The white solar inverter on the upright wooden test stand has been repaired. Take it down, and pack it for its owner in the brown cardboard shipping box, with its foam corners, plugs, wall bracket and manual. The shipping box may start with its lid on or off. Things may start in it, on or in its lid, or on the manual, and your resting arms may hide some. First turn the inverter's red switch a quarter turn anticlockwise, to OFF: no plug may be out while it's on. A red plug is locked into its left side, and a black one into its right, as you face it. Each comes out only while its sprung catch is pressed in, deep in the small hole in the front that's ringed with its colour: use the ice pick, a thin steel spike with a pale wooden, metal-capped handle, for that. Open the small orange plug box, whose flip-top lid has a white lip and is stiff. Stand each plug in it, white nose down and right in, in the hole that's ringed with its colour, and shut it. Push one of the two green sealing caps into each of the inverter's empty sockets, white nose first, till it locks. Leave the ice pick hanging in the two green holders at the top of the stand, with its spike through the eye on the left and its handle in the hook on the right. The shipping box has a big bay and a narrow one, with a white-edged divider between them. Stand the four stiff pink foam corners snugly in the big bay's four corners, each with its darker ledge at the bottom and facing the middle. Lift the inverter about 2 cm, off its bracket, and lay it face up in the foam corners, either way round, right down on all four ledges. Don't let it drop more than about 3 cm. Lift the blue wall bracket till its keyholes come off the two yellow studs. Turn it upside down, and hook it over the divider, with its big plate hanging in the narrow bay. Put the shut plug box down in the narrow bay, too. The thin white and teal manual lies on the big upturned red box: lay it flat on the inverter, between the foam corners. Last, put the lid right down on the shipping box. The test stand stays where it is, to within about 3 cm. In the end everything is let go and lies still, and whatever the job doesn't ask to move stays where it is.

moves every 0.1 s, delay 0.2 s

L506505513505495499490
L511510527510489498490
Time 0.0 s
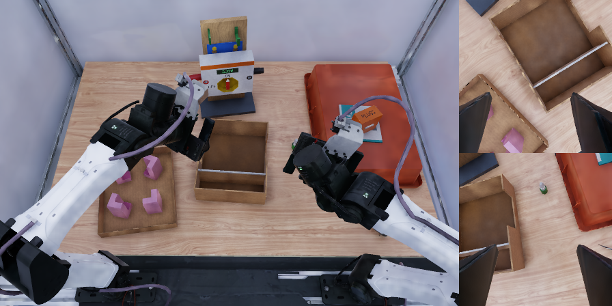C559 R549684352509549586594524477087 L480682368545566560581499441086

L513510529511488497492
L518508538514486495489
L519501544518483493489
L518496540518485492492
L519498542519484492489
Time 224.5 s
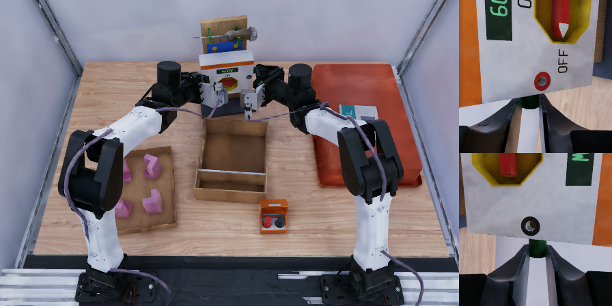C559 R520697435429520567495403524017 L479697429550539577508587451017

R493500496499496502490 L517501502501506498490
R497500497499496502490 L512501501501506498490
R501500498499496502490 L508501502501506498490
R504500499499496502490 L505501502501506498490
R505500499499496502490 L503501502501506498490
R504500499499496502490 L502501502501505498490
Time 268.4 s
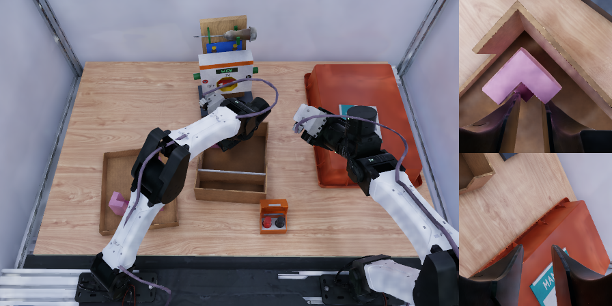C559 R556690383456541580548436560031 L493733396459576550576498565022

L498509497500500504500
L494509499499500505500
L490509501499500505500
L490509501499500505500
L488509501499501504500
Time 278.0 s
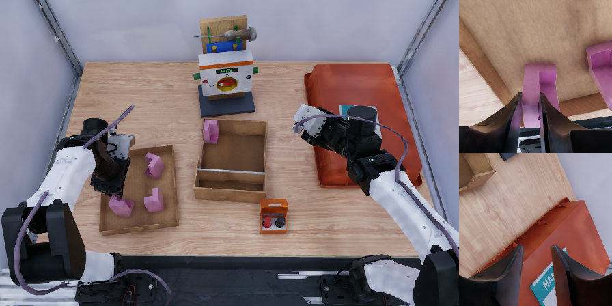C559 R556690383456541580548436559031 L424725349505598520598500479017

L501484498
L502464497
L510445499499498500490
L518428502
L533430509500497501490
L542440510497495501490
L544459509494493501490
L540474510493492501490
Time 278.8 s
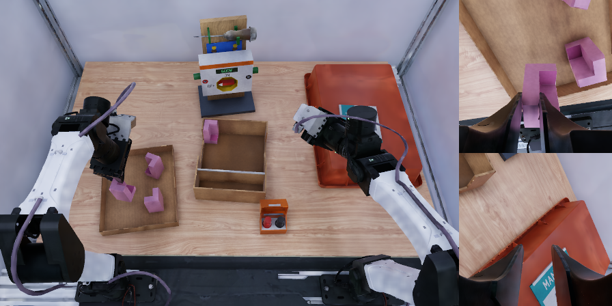C559 R556690383456541580548436559031 L433704355505597524597500478017

L536481509494491501490
L523484504496493502490
L525484508499493501490
L528487509499494502490
L536487514500495501490
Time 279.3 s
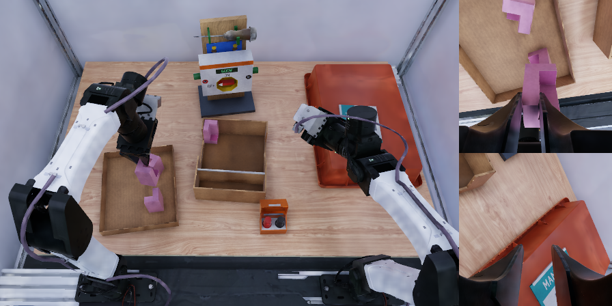C559 R556690383456541580548436559031 L447698360505598519598499482017

L528489511500496501490
L527492510500495501490
L528493510500494502490
L537493515501495502490
L529495511501497501490
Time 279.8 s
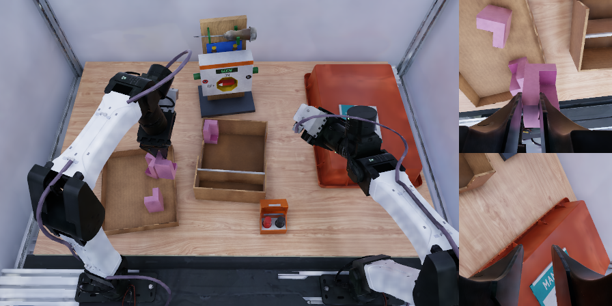C559 R556690383456541580548436559031 L459697366504598519599499486017

L527498510501496501490
L527499512501495501490
L532498517502495501490
L529499513502497501490
L522501509501497502490
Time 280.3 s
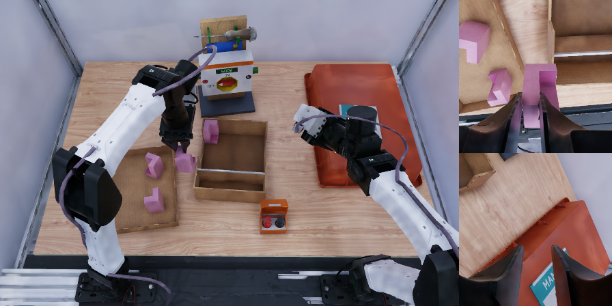C559 R556690383456541580548436559031 L473699372504598519599498488017

L515499509501497501490
L515496511502497501490
L514498510
L512498507
L509497504
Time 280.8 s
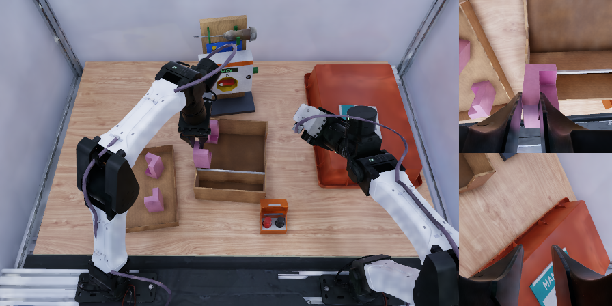C559 R556690383456541580548436559031 L481703376503598519600498490017

L507495503
L506495503
L507495504
L507496504
L505495502
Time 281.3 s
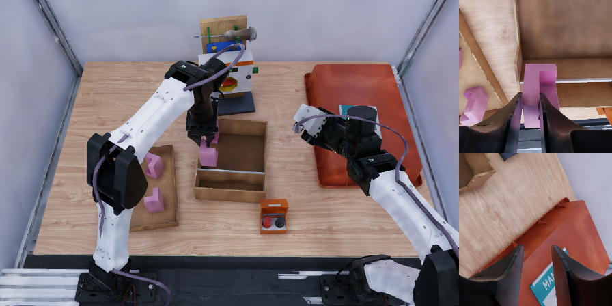C559 R556690383456541580548436559031 L484705378503598519600498491017

L502493500
L500492499
L499491499
L499491499
L499491499
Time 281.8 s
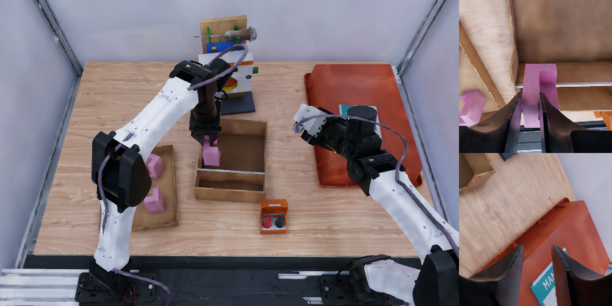C559 R556690383456541580548436559031 L486706378503598519600499491017

L500492499
L499496499
hold
L499502499
hold
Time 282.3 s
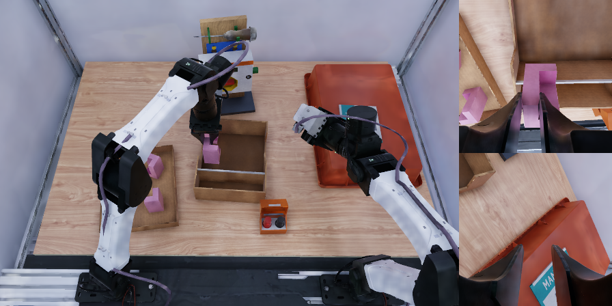C559 R556690383456541580548436559031 L486703378502598520600500491017

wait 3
L500508501
L499515502500499499490
L499522502499499499490
L499526502
L500528504
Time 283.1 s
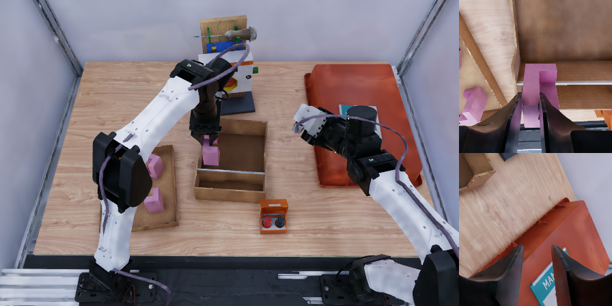C559 R556690383456541580548436559031 L485707377500598518600501491017

L500533504502499497490
L500532504502499497490
L500528504503499496490
L501519505504499495490
L501515505504499495490
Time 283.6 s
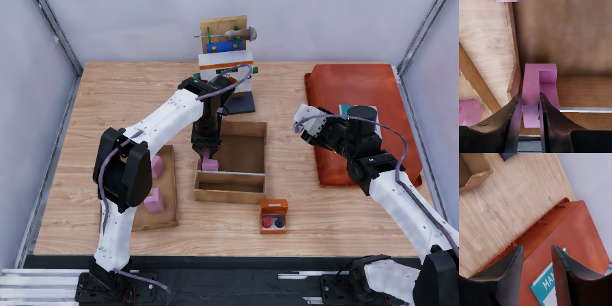C559 R556690383456541580548436559031 L484721376498599515600503491017

L502505506505499495514
L502502506504499495510
L502502507504499496509
L501499505503499496500
L500498503502500497500
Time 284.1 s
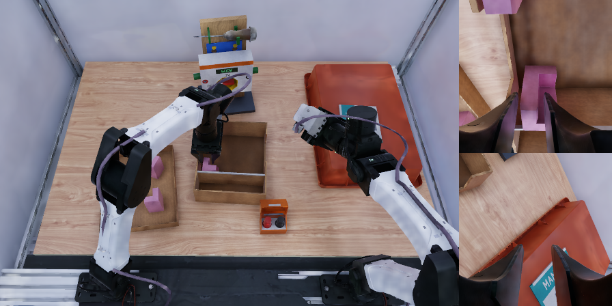C559 R556690383456541580548436559031 L485726377500599517600502491027

L499498501
L498490500
L499481501
L499466501
L499453500
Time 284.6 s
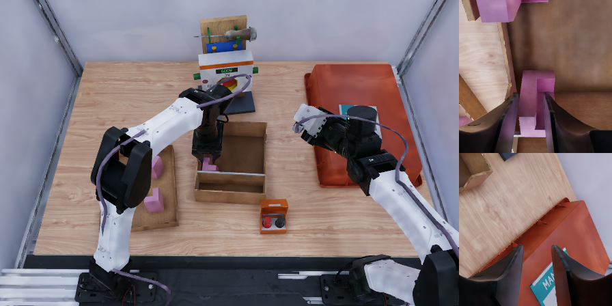C559 R556690383456541580548436559031 L485727377501598517600501492027

L503454502501507499500
L505464500500515500500
L507479496497522502500
L508490494495528504500
L510498495494531505500
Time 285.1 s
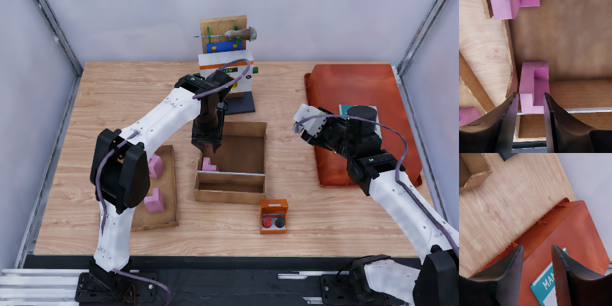C559 R556690383456541580548436559031 L486714380504598521599499485027

L513505494494533506500
L514506492494534507500
L514504492494534506500
L514501494495534505495
L514501495495534505495
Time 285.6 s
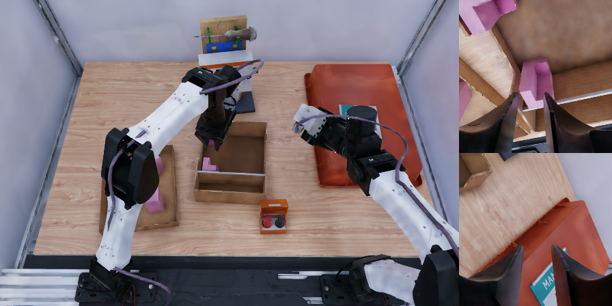C559 R556690383456541580548436559031 L491713381505599516589503454027

L511508494494530505500
L510514493494527505500
L506526492493520505500
L504535493492513506500
L504542494491509506500
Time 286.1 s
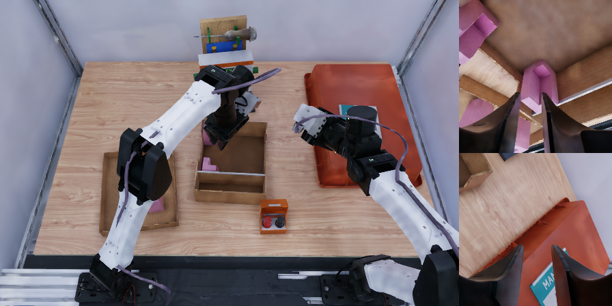C559 R556690383456541580548436559031 L494715381506599511571504430023

L503549494490506507500
L503551493489505507500
L503547493490504506500
L504535493492504505500
L505526495495504503500
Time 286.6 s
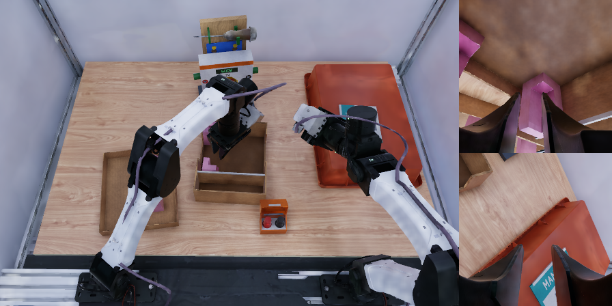C559 R556690383456541580548436559031 L494729381499600502568502426023

L505520496497504501500
L506512497498504500500
L505510496498504500500
L504509494497504501500
L503509493497504501500
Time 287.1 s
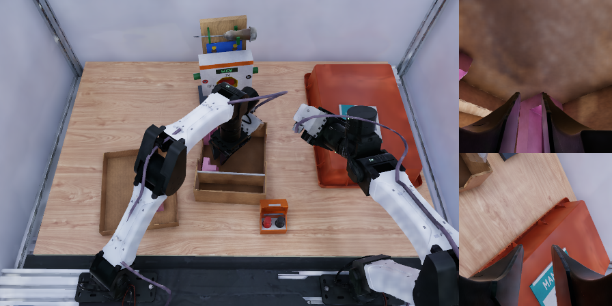C559 R556690383456541580548436559031 L494735381497600500568502426023

L499509491496504501500
L495509489496503501500
L495507489497503501500
L495502491
L493498493
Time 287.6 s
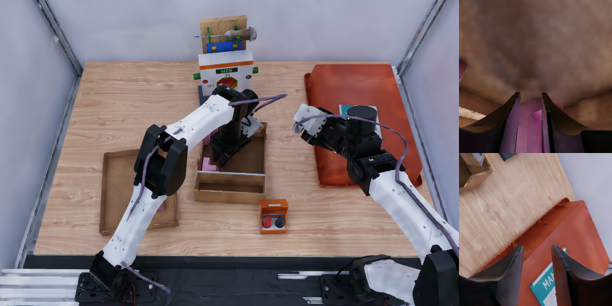C559 R556690383456541580548436559031 L494738380497600498566501425023

L491497493
L493495495
L492495495
L492495494
L493495494
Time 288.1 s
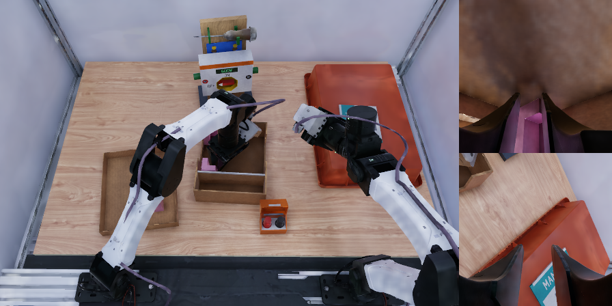C559 R556690383456541580548436559031 L492739378497600498566500425023

L494495495
L495494497
L495495497
L495494497
L495494497
L495495497
L496495498
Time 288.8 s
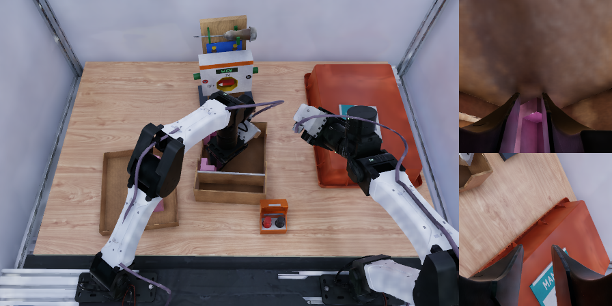C559 R556690383456541580548436559031 L492739377497600498565500424023

L497495499
L498495500
L499495501
L500495501
L501496501
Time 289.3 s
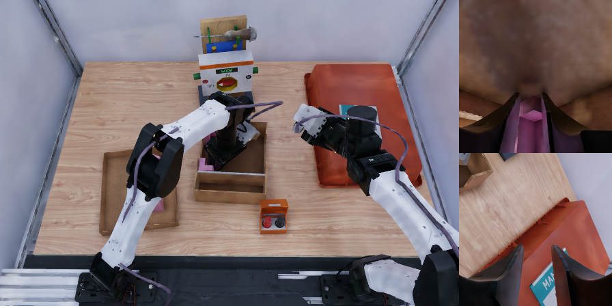C559 R556690383456541580548436559031 L490739376496600497565500424023

L502497502
L502499502
L502500502
L502500502
L502500502
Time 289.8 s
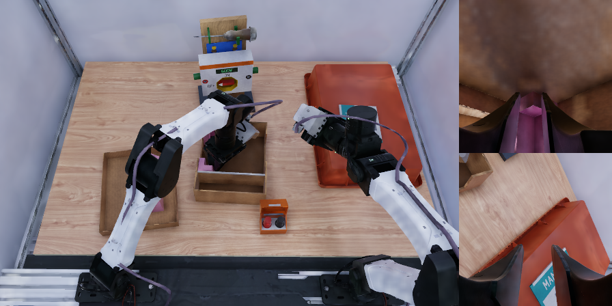C559 R556690383456541580548436559031 L490737376497600497565500424023

L502500502
L502500502
L502500502
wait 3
L500502499
L500502499
L504496502
L508490504
L508476504500500499500
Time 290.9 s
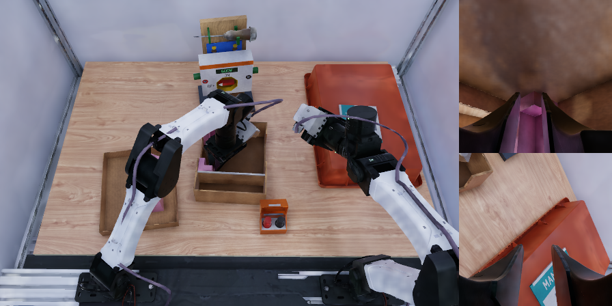C559 R556690383456541580548436559031 L491737377497600498565500424023

L503470499499500500500
L497468492500500499500
L495464489503500497500
L482462481505504493500
L469456475507508489500
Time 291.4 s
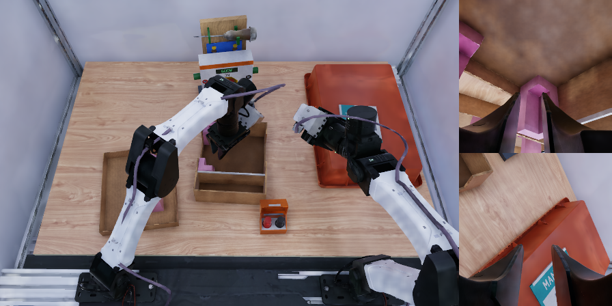C559 R556690383456541580548436559031 L493725380501600504565502424023

L463464473507511487507
L464474480508513486507
L469488485507514487506
L472500483504516489506
L472503481504517489505
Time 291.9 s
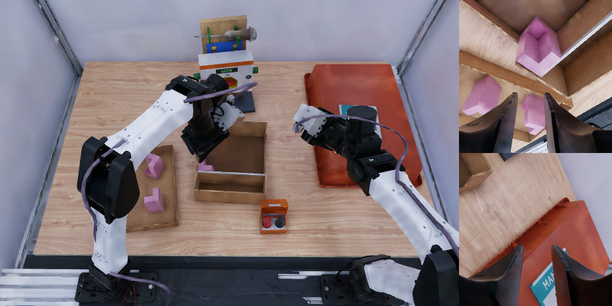C559 R556690383456541580548436559031 L478708368513599510559500419029

L471501480504518488500
L470500479505518488506
L470500479506519487506
L470503478505519488500
L482506485503515490500
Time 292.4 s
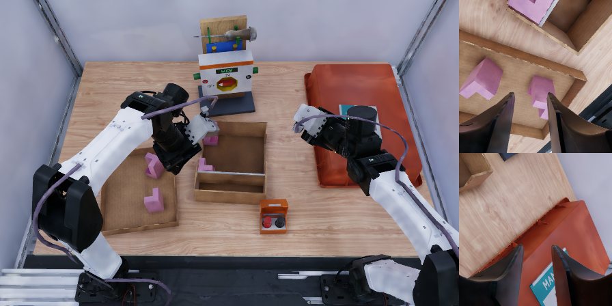C559 R556690383456541580548436559031 L463707359526596511546498411039

L483507484503516491500
L481510480502517490500
L472512473501518489500
L480509479501514491500
L484511478501515491500
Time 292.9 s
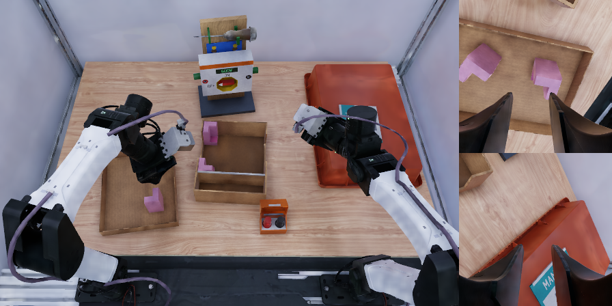C559 R556690383456541580548436559031 L451707352537592512533499406039

L487516477500516491500
L484519475498515491500
L485516477499513491500
L494513482499512492500
L503515485498510493500
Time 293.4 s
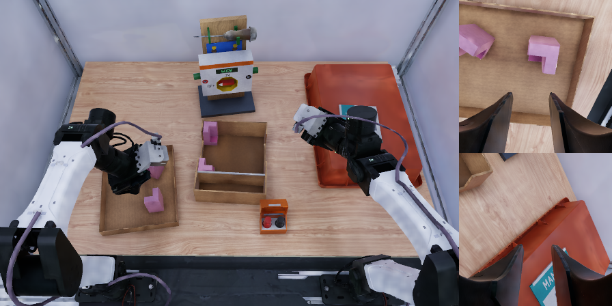C559 R556690383456541580548436559031 L441709347544589512523502403039

L509517488497508494500
L512518490497506494500
L511518492497505495500
L511517495498504495500
L511516497499503496500
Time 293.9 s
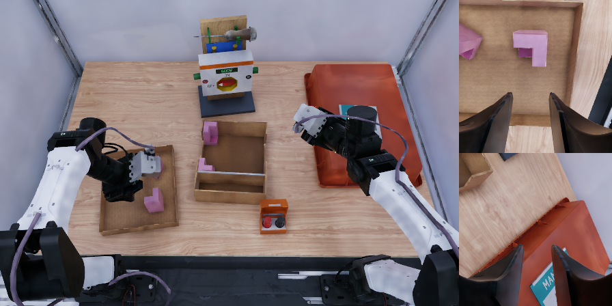C559 R556690383456541580548436559031 L440712343547588508516500401039

L512517497499503495500
L512515497499503496500
L511511497498502496500
L510508497498502496500
L509508496498502496500
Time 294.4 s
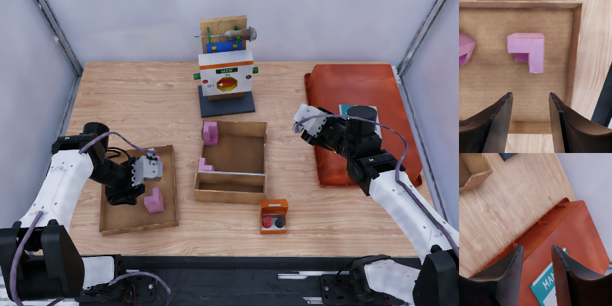C559 R556690383456541580548436559031 L441715343547588508514501401039

L508508496498501496500
L508508495498501496500
L507507496498501496500
L506504497498501497500
L504502499
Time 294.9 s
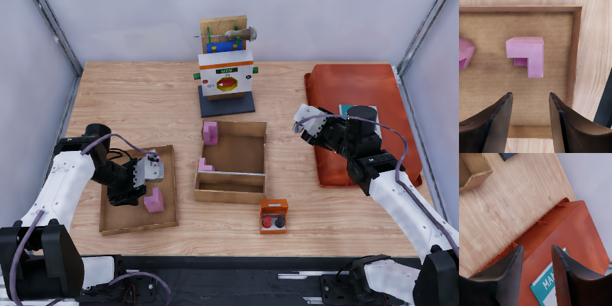C559 R556690383456541580548436559031 L442717343549587506513500401039

L502501499
L500502499
L499502499
L499502499
hold
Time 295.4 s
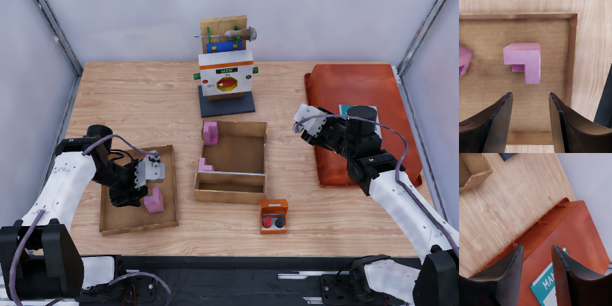C559 R556690383456541580548436559031 L444717343551586506513499401039

hold
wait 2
L503506500
L506511500
L508514500
L506510502
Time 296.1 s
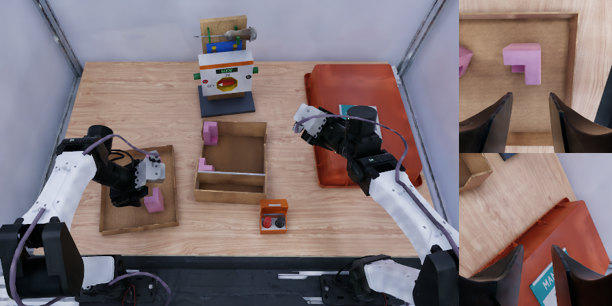C559 R556690383456541580548436559031 L444718342551586505512499401039

L505508504
L504506504
L505507503
L504508503
L504508503501499502500
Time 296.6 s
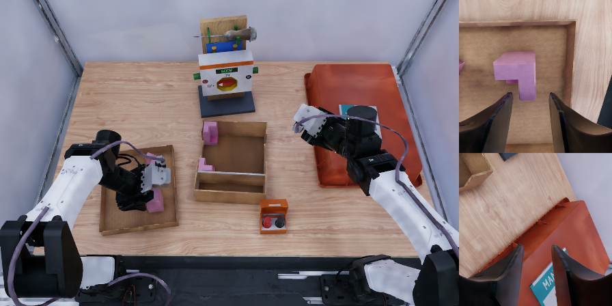C559 R556690383456541580548436559031 L447722342551586504512498401039

L504508503
L502505503
L500503504
L498501504
L498501503
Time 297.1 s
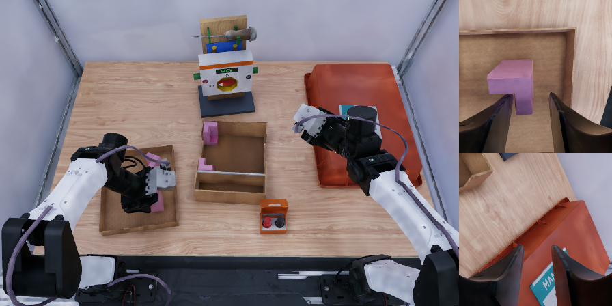C559 R556690383456541580548436559031 L449724342552585504512498401039

L497501502
L497501502
L497500502
L498500501
hold
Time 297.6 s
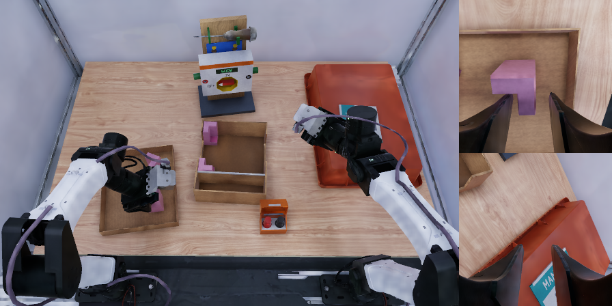C559 R556690383456541580548436559031 L448725342551586505512499401039

hold
hold
hold
hold
R509489494499504502500 L500499501501500499460
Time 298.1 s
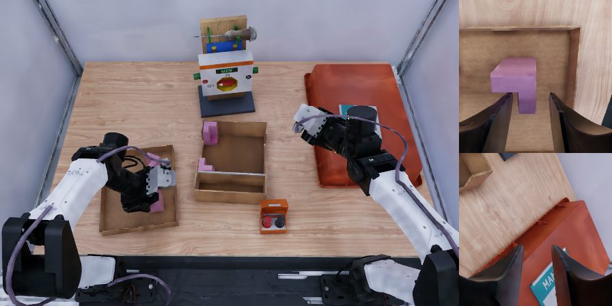C559 R556690383456541580548436559031 L448725342550587505513498401039

R518479489497508504500 L500499501501500499460
R523471485497511506500 L500499501501500499474
R529457481497514508500 L503480501501501499483
R533452478496516510500 L506462502501501499483
R526468482495513508500 L516452507501502499483
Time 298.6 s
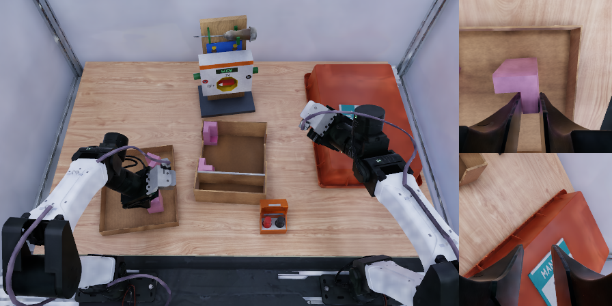C559 R561684381460540583555438556031 L448725342550587505513499401018

R516485486494508505500 L526450508
R504503491493503503500 L531457504498502500490
R500508494493502502500 L521473498496500500490
R500503497496501502500 L522478502496499501490
L525481505496499502490
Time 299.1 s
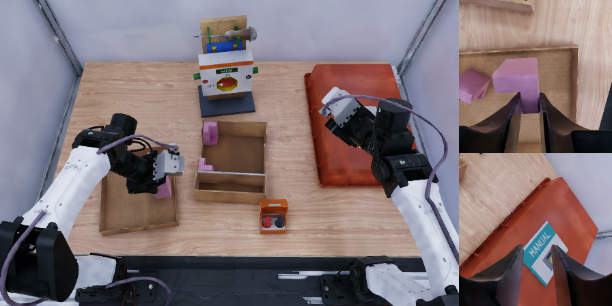C559 R568676376467540585563443552031 L458708347552585506507503400018

R499498499 L534477509497501502490
R500497500 L527480510
R500498500 L526483510
L528484510499498501490
L537481513499500501490
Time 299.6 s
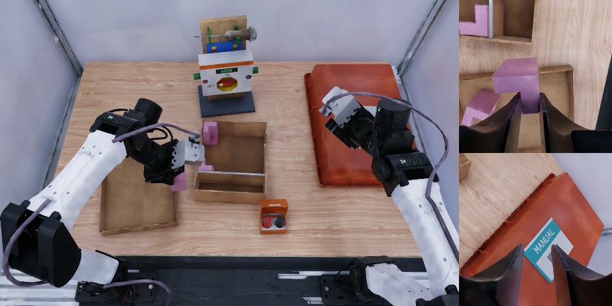C559 R568676376467542585565445553031 L468703349551586502505500400018

L529485512
L529487513500500500490
L529489512
L539486516501501501490
L531488513
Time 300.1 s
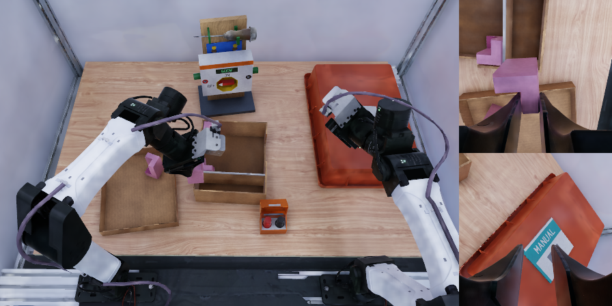C559 R568676376467542585565445553031 L480699353550586500502499400018

L531491513500501501490
L530494513
L539492516501501500490
L531495512
L531498512501501500490
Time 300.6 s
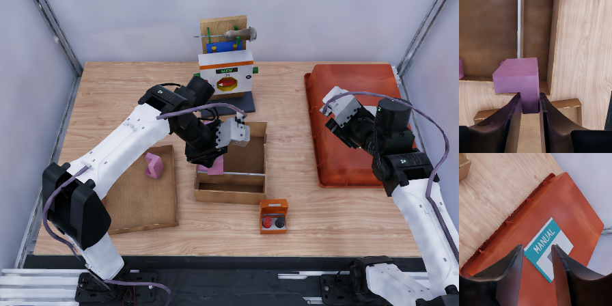C559 R568676376467542585565445553031 L495696359550587499498499400018

L532499514501501500490
L538498517502502500490
L532500513
L524505509
L517505507500500501490
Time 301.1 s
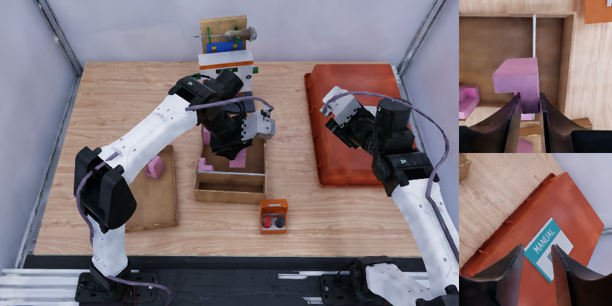C559 R568676376467542585565445552031 L509698364550587497494500400018

L517504508
L516505508
L514504506501501500490
L512502506
L512499507503500499490
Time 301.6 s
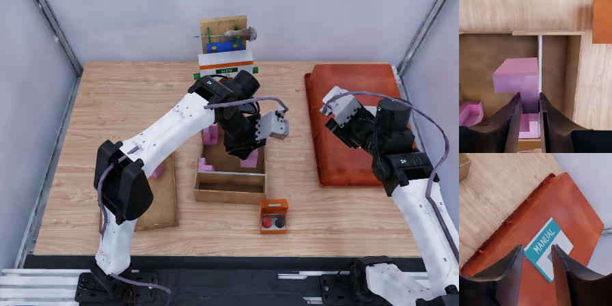C559 R568676376467542585565445552031 L514702365548587495493498400018

L512499507503500498490
L512499507503500498490
L513499508503500498490
L512498509503500498490
L510496508503500498490
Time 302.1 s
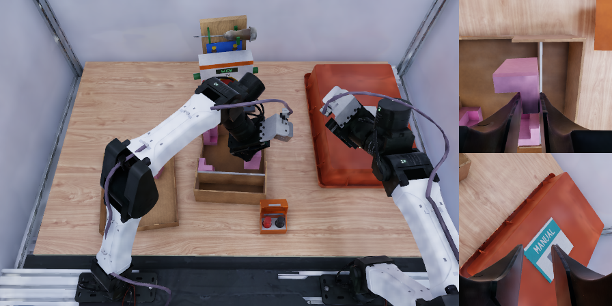C559 R568676376467542585565445552031 L516704366548588494493497400018

L508495507503500498490
L506494506503500498490
L506494505503500498490
L505495505503500498490
L505496505503500498490
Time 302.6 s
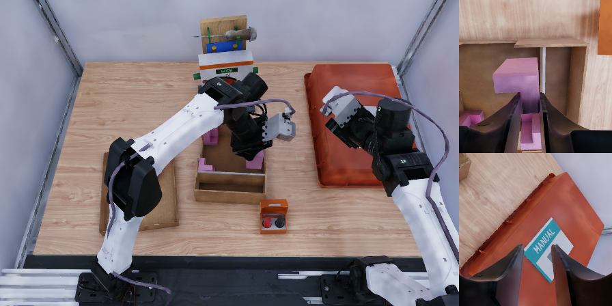C559 R568676376467542585565445552031 L517704366548588494492498400018

L504497504
L503498503
L502498502
hold
hold
